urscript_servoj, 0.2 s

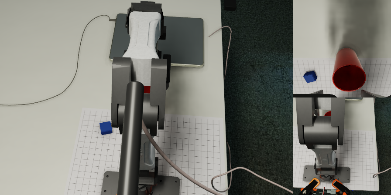R joints 2 88 69 -72 0 2, 213 9 116, -1 0 -100, 1 -100 0, 74. Camera -320 -43 926, 55 5 -84, 9 -100 0
servoj([0.0381, 1.5286, 1.2103, -1.2653, 0.0052, 0.0323])
rq_move(0)

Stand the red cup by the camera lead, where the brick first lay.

servoj([0.0240, 1.5292, 1.2389, -1.2848, 0.0098, 0.0065])
